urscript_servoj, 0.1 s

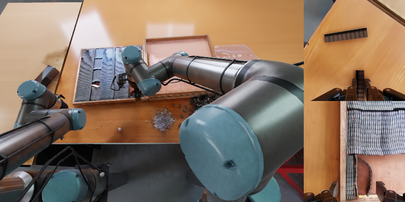R joints 120 -63 104 -131 -90 117, 439 101 36, 0 0 -100, 100 5 0, 70. L joints 91 -91 147 -145 -90 58, 310 450 14, 0 0 -100, 83 55 0, 17. Camera 48 24 787, 42 1 -91, -1 -100 -2
servoj([2.1004, -1.1067, 1.8185, -2.2816, -1.5677, 2.0477]) # right
rq_move(51) # right
servoj([1.5884, -1.5888, 2.5571, -2.5383, -1.5701, 1.0085]) # left
rq_move(205) # left

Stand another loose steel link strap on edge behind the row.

servoj([2.1019, -1.0811, 1.8340, -2.3209, -1.5677, 2.0497]) # right
servoj([1.5883, -1.6405, 2.5383, -2.4666, -1.5701, 1.0084]) # left
rq_move(255) # left
